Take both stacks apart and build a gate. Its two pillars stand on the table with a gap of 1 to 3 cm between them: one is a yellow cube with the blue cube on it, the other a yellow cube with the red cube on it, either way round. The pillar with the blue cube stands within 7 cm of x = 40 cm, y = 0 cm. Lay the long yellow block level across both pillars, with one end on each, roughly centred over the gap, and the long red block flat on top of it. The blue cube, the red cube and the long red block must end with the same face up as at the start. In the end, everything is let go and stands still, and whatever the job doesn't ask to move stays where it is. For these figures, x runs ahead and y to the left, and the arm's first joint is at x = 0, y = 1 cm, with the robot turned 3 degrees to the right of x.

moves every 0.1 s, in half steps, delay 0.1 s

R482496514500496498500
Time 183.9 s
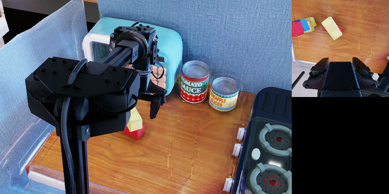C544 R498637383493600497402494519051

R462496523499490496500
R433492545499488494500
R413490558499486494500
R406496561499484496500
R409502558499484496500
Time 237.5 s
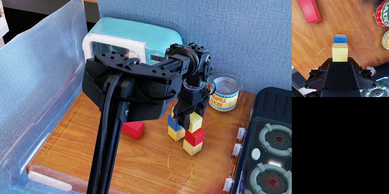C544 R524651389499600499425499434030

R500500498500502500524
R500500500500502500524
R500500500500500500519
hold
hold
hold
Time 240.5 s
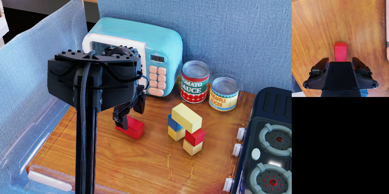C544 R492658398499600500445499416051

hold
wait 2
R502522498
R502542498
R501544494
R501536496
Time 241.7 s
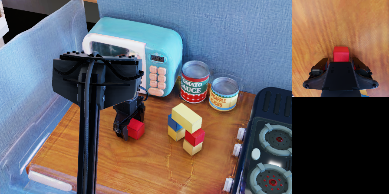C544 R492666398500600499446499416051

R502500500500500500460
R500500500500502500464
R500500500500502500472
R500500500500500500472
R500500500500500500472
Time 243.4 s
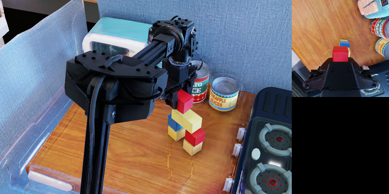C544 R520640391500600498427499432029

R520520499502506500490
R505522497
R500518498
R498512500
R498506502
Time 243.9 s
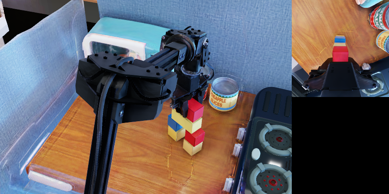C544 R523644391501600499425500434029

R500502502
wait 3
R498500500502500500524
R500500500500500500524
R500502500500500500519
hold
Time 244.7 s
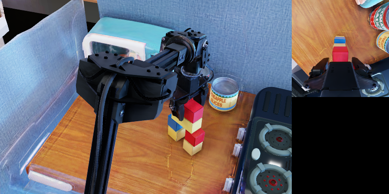C544 R523644391500600500425500434051

hold
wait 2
R500472500
R500444500
R497428495
R497418493
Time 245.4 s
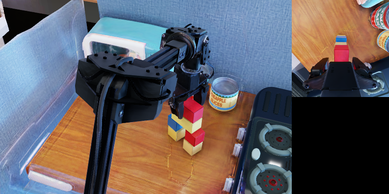C544 R522639390499600498425498434051

R489428476
R483442461502500500500
R488464472
R497486490
R501496496
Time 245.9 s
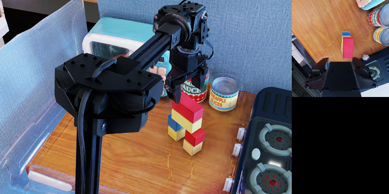C544 R520627386500600500425500434051

R501498496
R501498496
R500496498
hold
hold
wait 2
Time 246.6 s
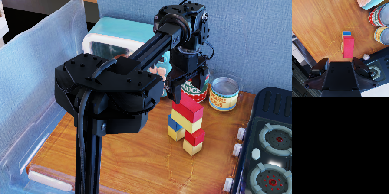C544 R520627386500600500425500434051

hold
hold
hold
hold
hold
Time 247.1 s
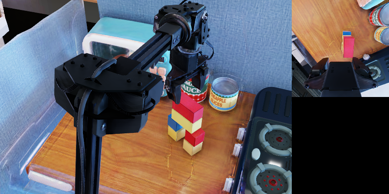C544 R520627385500600500425500434051

hold
hold
hold
hold
hold
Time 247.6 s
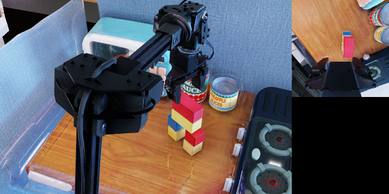C544 R520627385500600500425500434051

done
